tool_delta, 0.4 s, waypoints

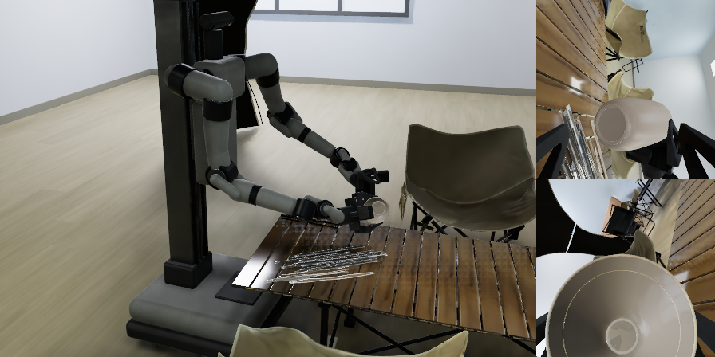R 345 714 1665, 93 0 37, 16 90 -40, 82. L 381 730 1849, 42 9 -90, -11 -98 -15, 89. Base. Camera 875, 0 34 94, 100 0 0

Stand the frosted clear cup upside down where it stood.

R519508509503509517489 L523511529489510498501 B499499500
